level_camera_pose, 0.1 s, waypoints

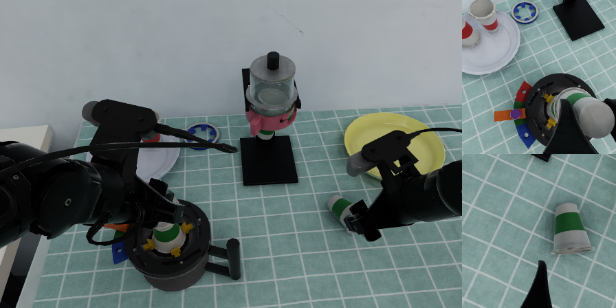R 194 513 346, -24 88 42, 87 0 49, 71. L -119 403 305, 26 78 57, 92 -3 -38, 34. Camera 586, -3 73 68, 100 4 0
R549628336476588542587500549071 L470601326526578557592497462034

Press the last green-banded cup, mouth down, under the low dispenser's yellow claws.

R549629337478589540586498551072 L470601327525578558592499461024
